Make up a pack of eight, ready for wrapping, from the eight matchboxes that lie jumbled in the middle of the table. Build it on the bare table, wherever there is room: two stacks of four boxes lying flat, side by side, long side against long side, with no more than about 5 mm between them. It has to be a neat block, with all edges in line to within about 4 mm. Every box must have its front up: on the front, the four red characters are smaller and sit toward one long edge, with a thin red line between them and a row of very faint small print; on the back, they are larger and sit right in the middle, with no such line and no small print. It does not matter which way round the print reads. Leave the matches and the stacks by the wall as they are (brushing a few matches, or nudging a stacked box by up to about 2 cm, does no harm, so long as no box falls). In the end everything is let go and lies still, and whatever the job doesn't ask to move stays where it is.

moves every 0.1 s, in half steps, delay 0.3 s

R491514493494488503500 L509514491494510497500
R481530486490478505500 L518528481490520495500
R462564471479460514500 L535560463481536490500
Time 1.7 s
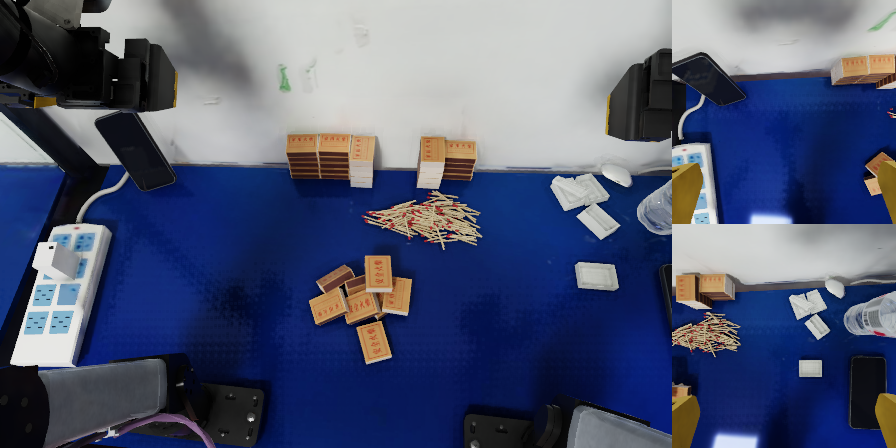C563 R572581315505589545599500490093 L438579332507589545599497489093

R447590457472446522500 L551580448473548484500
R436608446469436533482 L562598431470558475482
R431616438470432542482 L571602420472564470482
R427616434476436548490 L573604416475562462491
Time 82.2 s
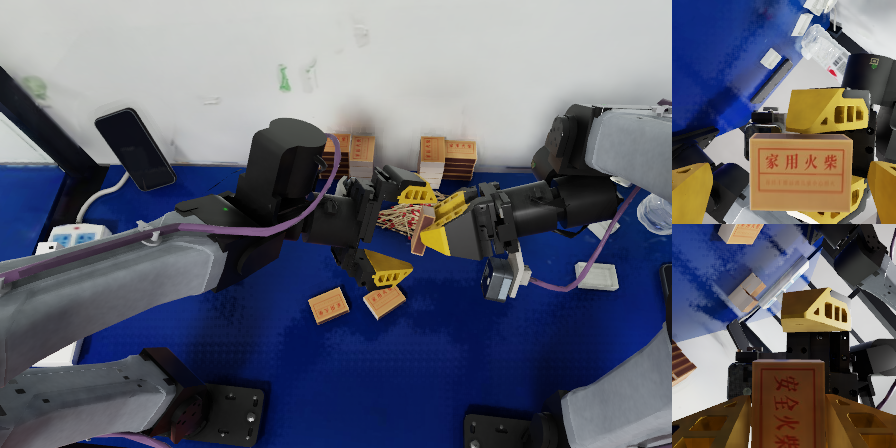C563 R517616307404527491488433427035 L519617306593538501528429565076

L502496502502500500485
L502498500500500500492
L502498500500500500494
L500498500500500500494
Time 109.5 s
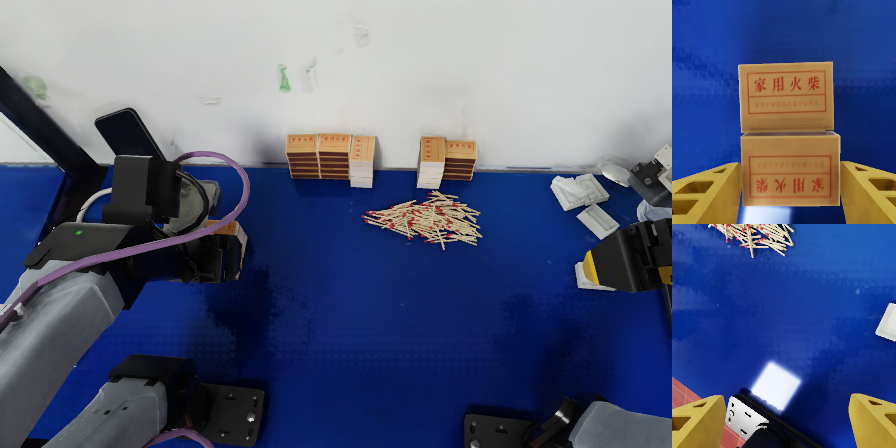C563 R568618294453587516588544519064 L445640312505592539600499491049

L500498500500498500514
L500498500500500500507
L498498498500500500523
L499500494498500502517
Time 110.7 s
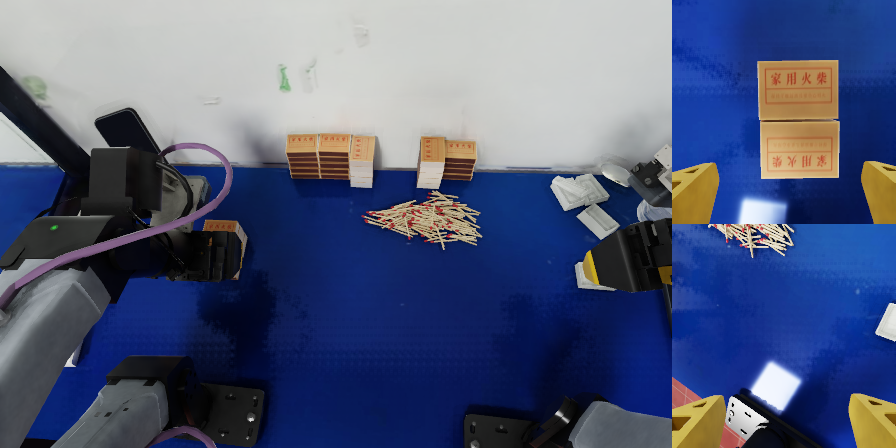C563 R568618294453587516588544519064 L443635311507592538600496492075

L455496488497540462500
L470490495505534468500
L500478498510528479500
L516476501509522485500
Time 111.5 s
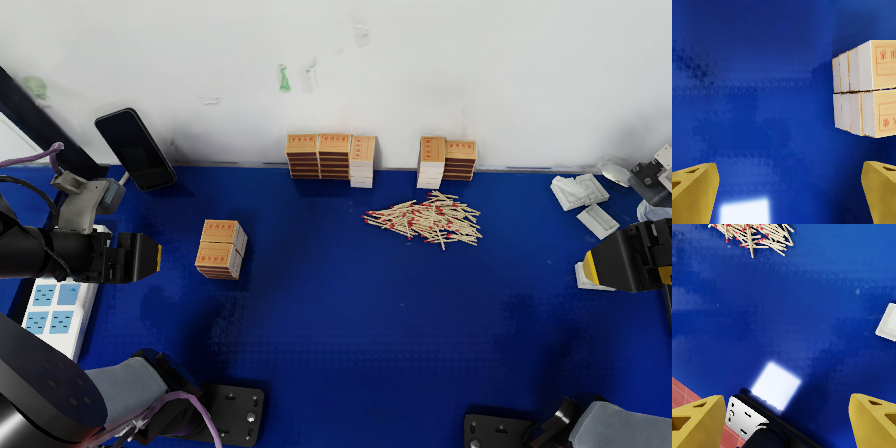C563 R568618294453587516588544519064 L420635309530590533595474484075

L520484496501506490500
L517490493499504492500
L513496493499502494500
L506498497
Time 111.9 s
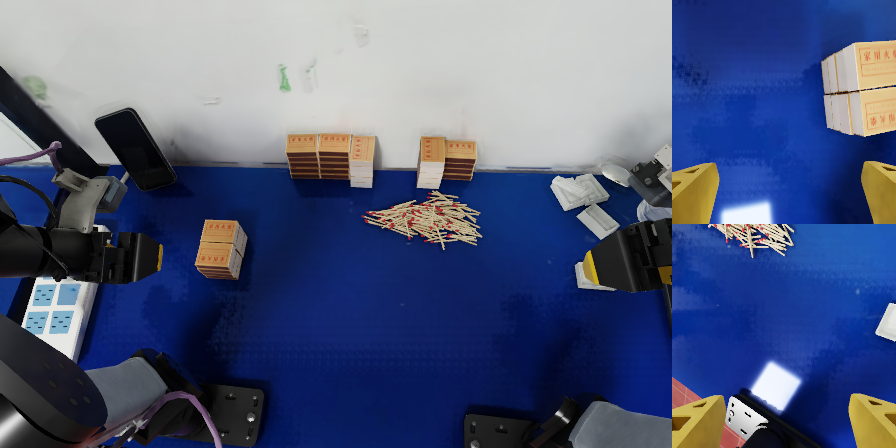C563 R568618294453587516588544519064 L421633309533588534594473480075

hold
hold
hold
hold
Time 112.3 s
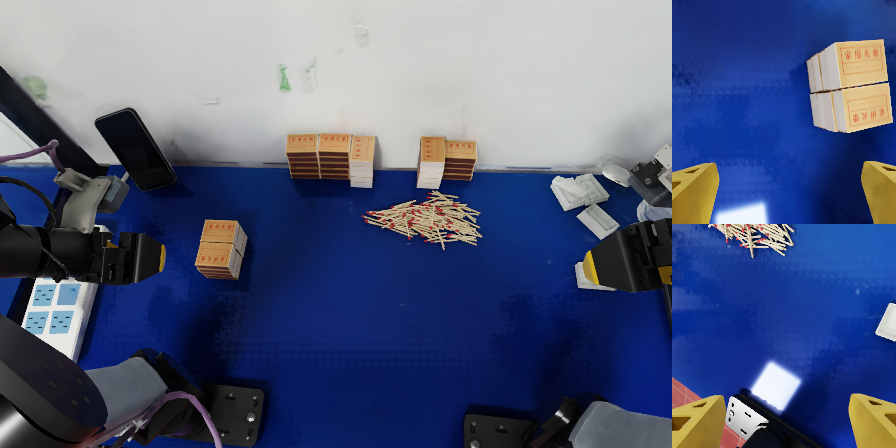C563 R568618294453587516588544519064 L423632309536587533593469479075

hold
hold
hold
hold
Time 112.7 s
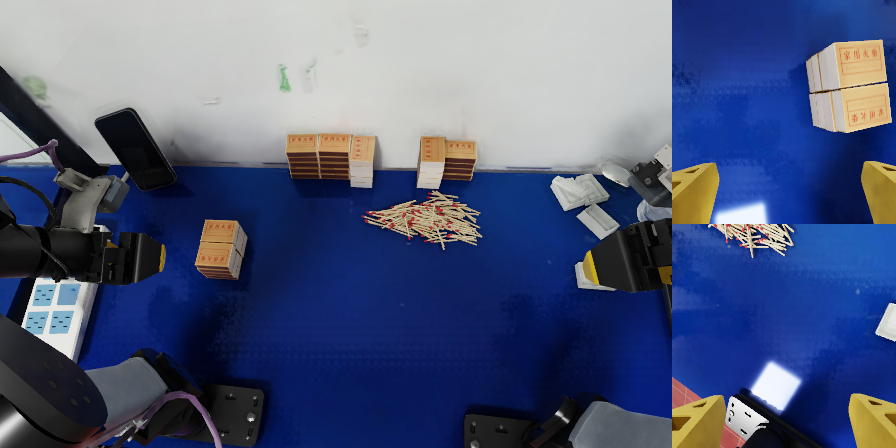C563 R568618294453587516588544519064 L424632309536587533593469479075

hold
hold
hold
hold
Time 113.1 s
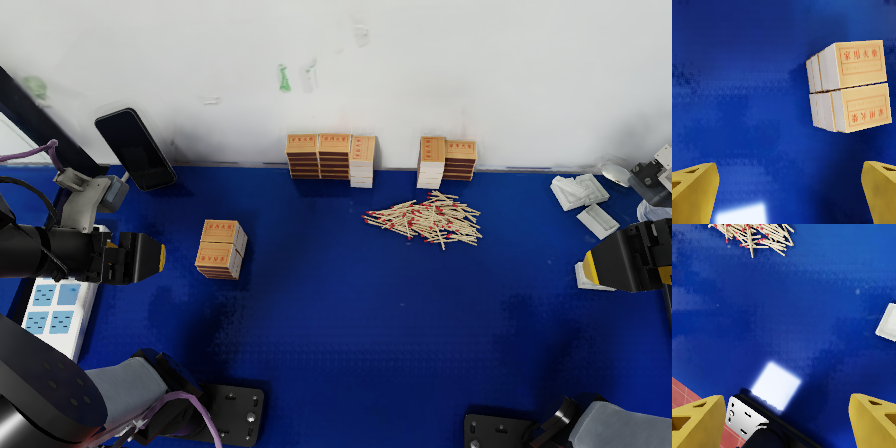C563 R568618294453587516588544519064 L423632309536587533593469479075

hold
hold
hold
hold
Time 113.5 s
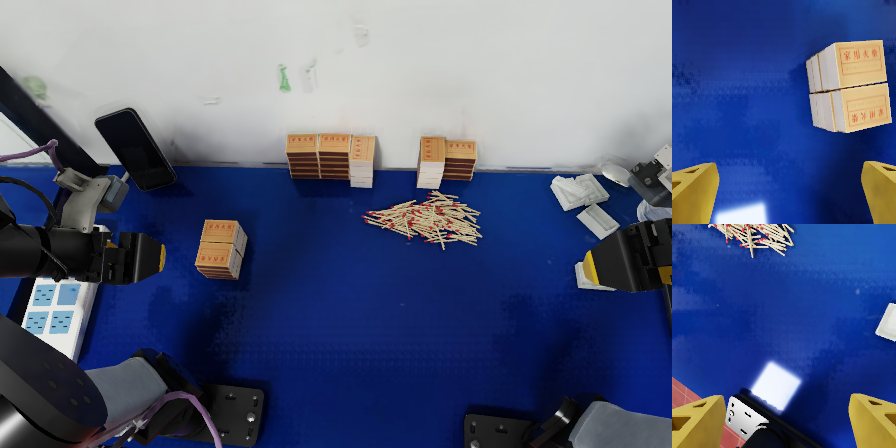C563 R568618294453587516588544519064 L423632309536587533593469479075

done
